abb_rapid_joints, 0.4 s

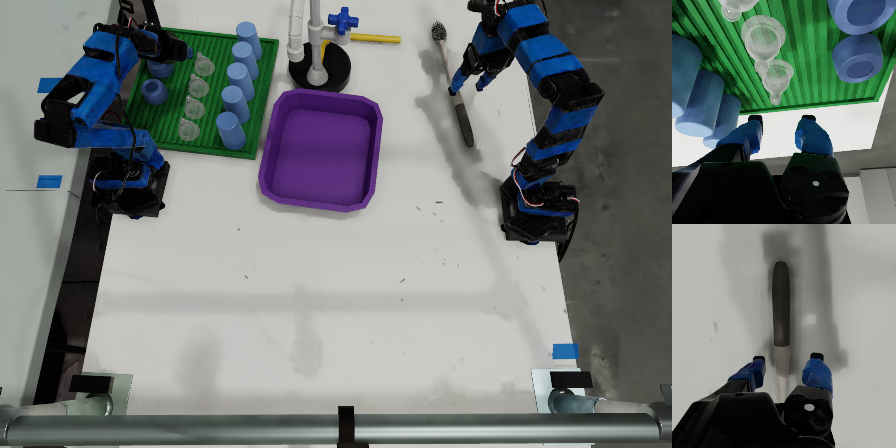R joints 71 14 -9 87 83, 207 -226 74, -3 -1 -100, -20 98 0, 33. L joints -79 -33 44 42 90, 220 283 100, 59 -14 -80, 24 97 1, 24. Camera -276 -11 672, 33 0 -94, 6 -100 2
T_ROB_R: MoveAbsJ [71.3,14.0,-9.3,87.2,82.7], vmax, fine, tool0;
T_ROB_R: g_MoveTo 33.1;
T_ROB_L: MoveAbsJ [-79.0,-33.0,44.0,42.2,90.5], vmax, fine, tool0;
T_ROB_L: g_MoveTo 24.2;

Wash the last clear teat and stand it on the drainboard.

T_ROB_R: MoveAbsJ [71.3,12.2,-12.1,90.4,82.7], vmax, fine, tool0;
T_ROB_R: g_MoveTo 33.6;
T_ROB_L: MoveAbsJ [-78.2,-33.9,44.4,42.4,90.8], vmax, fine, tool0;
T_ROB_L: g_MoveTo 24.8;
